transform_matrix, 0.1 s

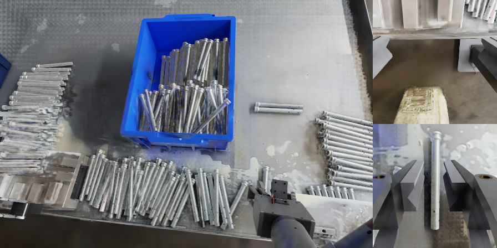R 425 -60 49, 42 -2 -90, -6 -100 0, 20. L 318 467 147, 2 -1 -100, -1 -100 1, 82. Camera 338 45 650, 36 16 -92, 12 -98 -12
right matrix: 0.903 -0.056 0.425 0.425 -0.052 -0.998 -0.019 -0.060 0.425 -0.005 -0.905 0.049; gripper: 0.020
left matrix: 1.000 -0.015 0.022 0.318 -0.014 -1.000 -0.014 0.467 0.022 0.014 -1.000 0.147; gripper: 0.082

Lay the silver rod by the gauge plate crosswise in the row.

right matrix: 0.904 -0.061 0.423 0.425 -0.056 -0.998 -0.025 -0.061 0.424 -0.002 -0.906 0.029; gripper: 0.022
left matrix: 1.000 -0.013 0.022 0.320 -0.013 -1.000 -0.014 0.468 0.022 0.013 -1.000 0.148
